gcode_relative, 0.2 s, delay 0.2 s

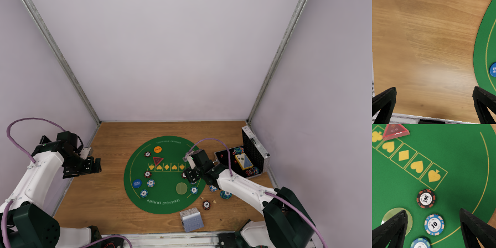R 297 -96 98, 49 35 -80, 57 -82 -1, 59. L 267 384 159, 16 3 -99, 17 -99 0, 88. Camera -64 -50 817, 69 -3 -72, -3 -100 1

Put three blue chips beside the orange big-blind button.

T1 G91 G1 X-10.8 Y-19.8 Z-0.2 A-0.3 B0.2 C-0.8 S60.1
